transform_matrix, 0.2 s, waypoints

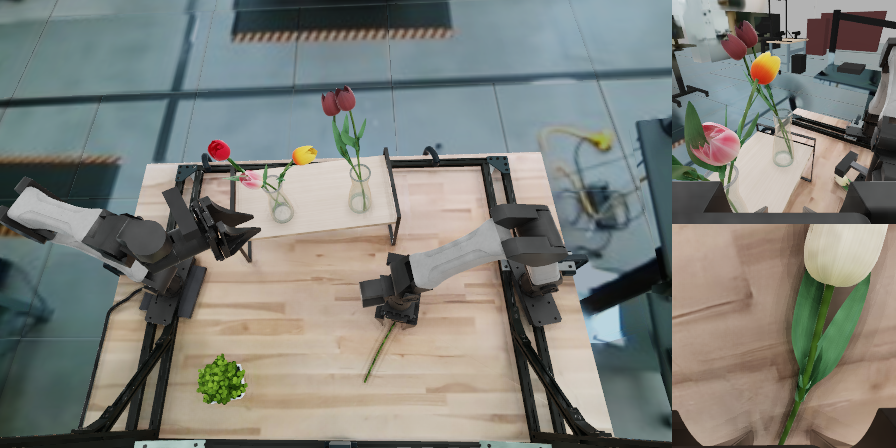R -95 -117 12, 0 0 -100, -21 -98 0, 48. L 33 179 331, 53 -83 -15, -84 -54 0, 30. Camera -302 -28 1035, 43 5 -90, 1 -100 -5
right matrix: 0.978 -0.208 -0.003 -0.095 -0.208 -0.978 -0.001 -0.117 -0.003 0.002 -1.000 0.012; gripper: 0.048
left matrix: 0.080 -0.843 0.532 0.033 -0.131 -0.538 -0.833 0.179 0.988 -0.003 -0.153 0.331; gripper: 0.030

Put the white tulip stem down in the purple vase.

right matrix: 0.978 -0.207 0.000 -0.095 -0.207 -0.978 0.005 -0.118 -0.001 -0.005 -1.000 0.008; gripper: 0.046
left matrix: 0.082 -0.839 0.538 0.033 -0.140 -0.544 -0.827 0.179 0.987 -0.008 -0.162 0.330
